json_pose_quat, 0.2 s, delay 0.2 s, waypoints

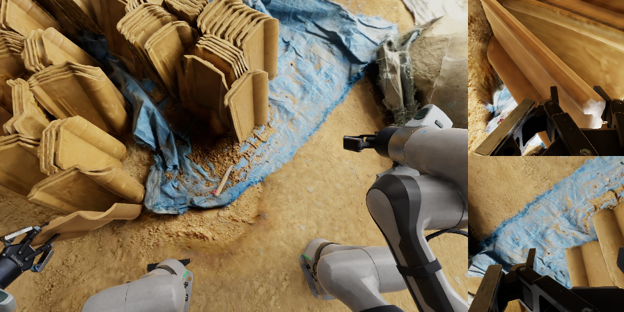R 352 -360 401, 48 -1 -88, -1 100 -1, 87. L 216 577 285, 68 -34 -65, 73 26 63, 44. Camera 148 30 1015, 30 -4 -95, -13 -99 0
{"right": {"position": [0.352, -0.360, 0.401], "rotation": [0.248, -0.009, 0.969, -0.005], "gripper": 0.087}, "left": {"position": [0.216, 0.577, 0.285], "rotation": [0.402, 0.599, 0.685, 0.106], "gripper": 0.044}}

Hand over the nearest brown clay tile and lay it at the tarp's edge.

{"left": {"position": [0.189, 0.563, 0.294], "rotation": [0.453, 0.585, 0.658, 0.135]}}
